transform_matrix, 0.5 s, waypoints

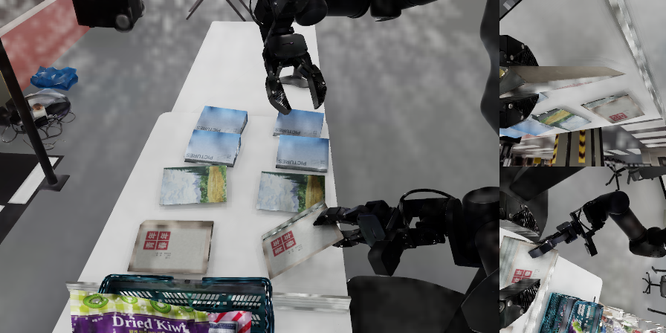R 356 -107 341, -29 74 -60, 93 37 0, 60. L 297 8 98, 71 -42 -56, 46 -32 83, 32. Camera 443 616 764, 2 -78 -63, -100 -3 0
right matrix: -0.224 0.931 -0.289 0.356 0.560 0.366 0.743 -0.107 0.798 0.004 -0.603 0.341; gripper: 0.060
left matrix: 0.524 0.464 0.714 0.297 0.851 -0.318 -0.418 0.008 0.033 0.827 -0.561 0.098; gripper: 0.032

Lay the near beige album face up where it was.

right matrix: -0.223 0.931 -0.289 0.356 0.560 0.365 0.744 -0.106 0.798 0.004 -0.603 0.341; gripper: 0.062
left matrix: 0.525 0.463 0.714 0.288 0.850 -0.317 -0.420 0.011 0.032 0.828 -0.560 0.049; gripper: 0.066
